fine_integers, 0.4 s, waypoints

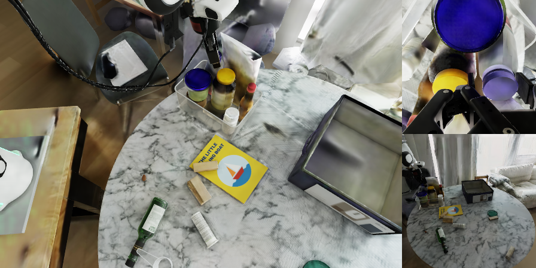R 642 284 178, 24 -2 -97, -1 100 -2, 54. Camera 561 -215 661, 4 45 -89, 100 -7 0
64176,28381,17764,-164,29024,-290,5390

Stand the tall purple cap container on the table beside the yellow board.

64572,28727,17865,-285,28840,-69,212
